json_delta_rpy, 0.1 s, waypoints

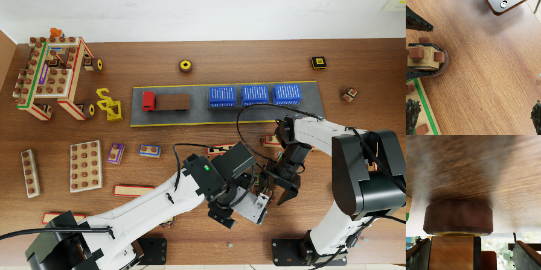R 154 -155 37, -62 33 -71, -48 -88 0, 65. L 119 -56 122, -24 -47 -85, -86 50 -4, 88. Camera 60 36 785, 36 1 -93, 0 -100 -1

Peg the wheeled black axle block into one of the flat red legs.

{"right": {"position": {"x": 0.0, "y": 4.9, "z": 1.6}, "rotation": {"roll": 0.7, "pitch": 0.2, "yaw": -1.6}}, "left": {"position": {"x": 0.9, "y": 0.6, "z": 0.6}, "rotation": {"roll": -0.2, "pitch": -0.3, "yaw": 0.4}}}
